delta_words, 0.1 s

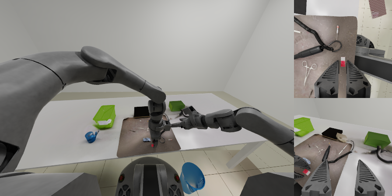R 225 496 467, -36 71 61, 86 0 51, 118. L 56 587 350, 0 100 0, 15 -1 -99, 31. Base. Camera 609, 0 50 87, 100 0 0

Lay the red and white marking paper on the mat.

R right 0 L down 2 tipaway 0 open 1 B500500500
